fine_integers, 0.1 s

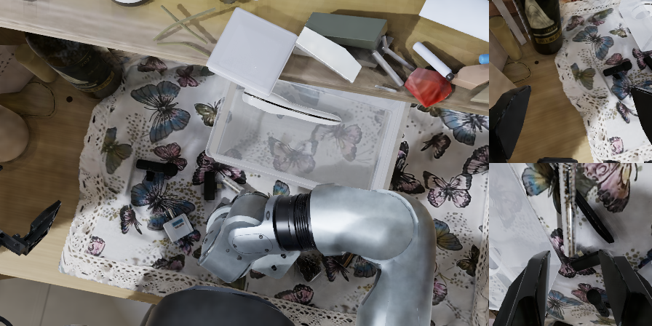R 200 33 63, 36 1 -93, -85 43 -32, 36. L 156 291 164, 78 -26 -57, -32 -95 0, 82. Camera 148 12 832, 15 3 -99, 22 -98 0
19955,3264,6312,-15125,23781,-2674,3588,15575,29071,16375,26209,-4270,13684,8180

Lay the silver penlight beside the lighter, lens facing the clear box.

21254,3733,4110,-15089,23740,-2742,3530,15574,29077,16382,26216,-4276,13685,8180
